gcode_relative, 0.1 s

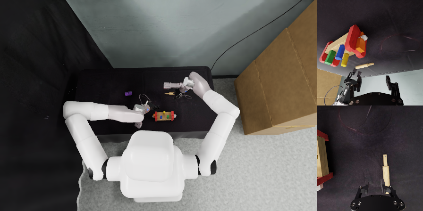R 511 -181 66, 6 33 -94, 99 -10 3, 33. L 413 -12 142, 48 -37 -80, 54 84 -6, 65. Camera 19 -23 1189, 35 -2 -94, -4 -100 1

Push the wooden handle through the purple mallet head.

T1 G91 G1 X12.7 Y6.1 Z-1.0 A-2.3 B0.7 C0.9 S33.8
T2 G91 G1 X8.5 Y11.7 Z-0.8 A0.3 B1.1 C2.5 S69.0
